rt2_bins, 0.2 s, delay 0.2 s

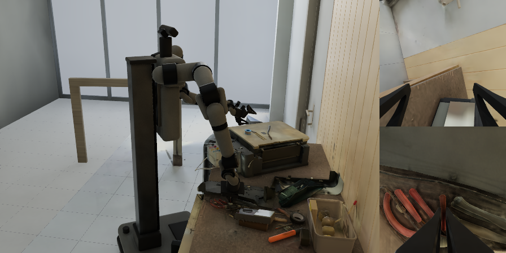R 191 -422 23, 9 33 -94, 92 -39 -5, 6. L 674 266 138, 91 -5 -42, 35 -45 82, 88. Base. Camera -488 -1720 906, 33 88 -34, 94 -35 0

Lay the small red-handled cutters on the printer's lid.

0 125 138 140 132 134 129 255 128 128 128 128 128 128 5 128 128 128
